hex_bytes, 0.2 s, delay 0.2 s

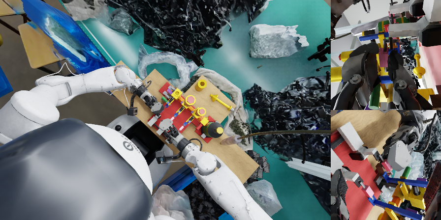R -8 800 -13, -68 45 58, -11 -84 53, 99. L -23 853 71, 71 -1 -71, 15 98 14, 10. Camera 985, 0 100 8, 100 0 0

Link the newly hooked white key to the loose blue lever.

8008008008008008002AA7D87FF803803821827FFF
